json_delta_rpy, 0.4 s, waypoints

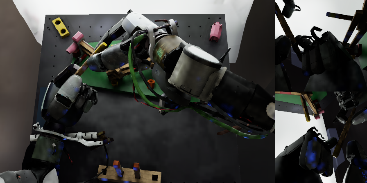R 478 60 240, 18 98 -8, -86 20 48, 22, tips 40 95 66, 43 47 71, 23 74 2, 36 73 -13, 47 71 -29. L 464 106 189, 41 -17 89, 88 -17 -44, 9, tips 35 -89 74, 32 -51 76, 25 -73 17, 41 -70 5, 56 -67 -8. Camera 153 -24 854, 38 1 -93, -4 -100 -3

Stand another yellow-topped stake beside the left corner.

{"right": {"position": {"x": 1.7, "y": 5.3, "z": -2.0}, "rotation": {"roll": -0.1, "pitch": 0.3, "yaw": 0.1}, "grip": 0.00, "thumb": {"thumb_x": 0.3, "thumb_y": -7.1, "thumb_z": -2.3}, "index": {"index_x": -0.4, "index_y": 5.6, "index_z": -2.4}, "little": {"little_x": -0.1, "little_y": 0.0, "little_z": -0.1}}, "left": {"position": {"x": 0.5, "y": 0.6, "z": 0.0}, "rotation": {"roll": -0.1, "pitch": 0.2, "yaw": 0.2}, "grip": 0.00, "thumb": {"thumb_x": 0.1, "thumb_y": 0.0, "thumb_z": 0.0}, "index": {"index_x": 0.0, "index_y": 0.1, "index_z": 0.0}}}
